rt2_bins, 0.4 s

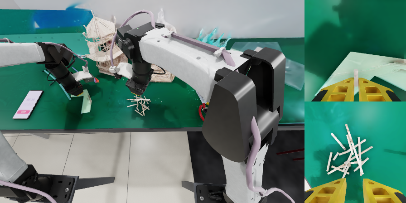R 358 4 117, 12 20 -97, 95 -32 5, 17. L 399 325 17, -1 1 -100, -73 -69 0, 3. Camera 60 -78 528, 50 5 -86, 5 -100 -3

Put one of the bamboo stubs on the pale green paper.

0 135 157 108 125 133 156 210 128 128 128 128 128 128 250
